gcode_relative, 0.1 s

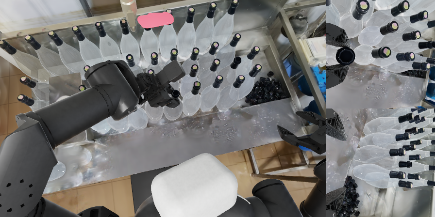R 266 -441 198, 74 32 -59, 40 -92 0, 92. L 414 -44 220, 12 -54 -83, -97 -24 2, 31. Camera 157 47 944, 29 -5 -96, -16 -99 0

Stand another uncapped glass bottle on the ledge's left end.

T2 G91 G1 X1.0 Y0.0 Z20.5 A0.1 B0.0 C1.1 S0.0
